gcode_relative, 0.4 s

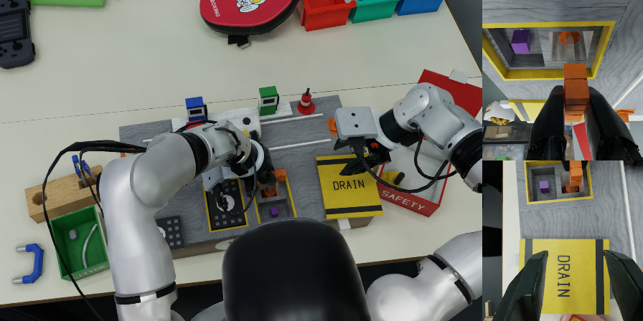R 280 -165 171, 3 56 -83, 100 -5 0, 45. L 290 -48 118, 2 -47 -88, 100 3 0, 13. Camera -55 55 849, 46 -7 -88, -14 -99 0

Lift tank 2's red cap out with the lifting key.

T1 G91 G1 X-3.5 Y8.4 Z-7.2 A6.9 B-0.8 C-2.0 S45.7
T2 G91 G1 X-1.2 Y1.7 Z11.9 A0.1 B0.0 C0.1 S0.0
